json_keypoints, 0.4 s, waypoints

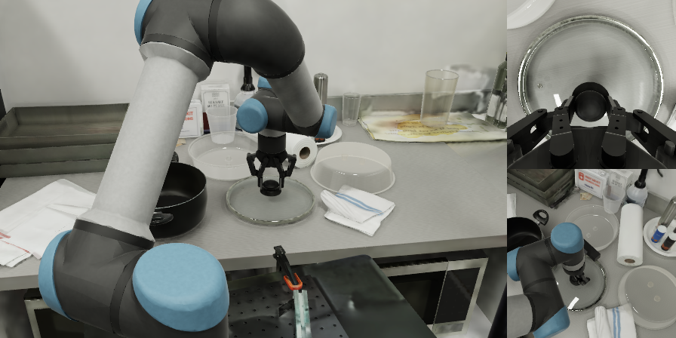R 680 -173 60, 0 0 -100, -11 -99 0, 43. Camera -483 -68 734, 88 -4 -47, -5 -100 0
{"arm": {"points": [680.3, -173.2, 180.2, 683.1, -142.0, 60.2, 676.5, -204.2, 60.2]}}

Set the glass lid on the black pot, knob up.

{"arm": {"points": [668.7, -143.7, 308.6, 669.7, -132.2, 188.6, 667.2, -155.5, 188.6]}}
